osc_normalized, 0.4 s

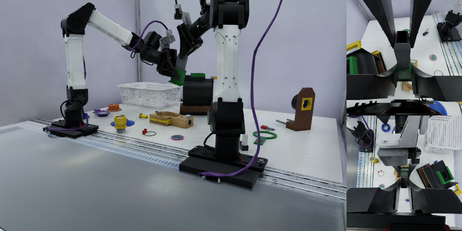R 308 -1 290, 2 81 -58, 100 2 6, 21. L 313 19 208, 4 -96 -28, -100 -1 -8, 32. Camera -598 -497 284, 83 50 -23, 51 -86 0

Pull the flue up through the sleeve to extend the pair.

[-0.001, 0.002, 0.002, -0.001, -0.003, -0.001, 0.99, 0.000, 0.001, 0.001, -0.003, -0.004, -0.001, 1.00]
